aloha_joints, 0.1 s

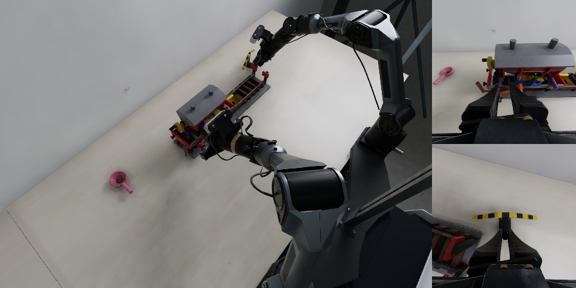R joints -10 132 -93 22 31 -42, 539 -362 40, 49 12 -86, 25 -97 1, 13. L joints -42 111 -53 -71 -36 42, 415 88 124, 86 -3 -50, -3 -100 0, 22. Camera 103 413 797, 34 -40 -85, -76 -65 0
[-0.730, 1.934, -0.929, -1.241, -0.622, 0.735, 0.22, -0.183, 2.305, -1.629, 0.389, 0.550, -0.735, 0.13]

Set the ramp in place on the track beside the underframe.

[-0.730, 1.934, -0.929, -1.241, -0.622, 0.735, 0.22, -0.180, 2.285, -1.638, 0.358, 0.580, -0.701, 0.00]
